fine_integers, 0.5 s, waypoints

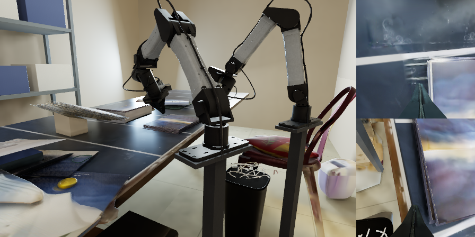R 259 6 31, -2 67 -74, 95 25 20, 0. L 438 110 36, 1 -47 -88, -90 -40 20, 0. Camera -390 647 230, 78 -59 -23, -60 -80 0
25919,551,3115,-14986,-21063,-7890,0,43779,10950,3639,23062,-14276,3656,0

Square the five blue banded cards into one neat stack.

26498,1045,4345,-14601,-21135,-8548,0,44000,10900,3791,23071,-14270,3776,0
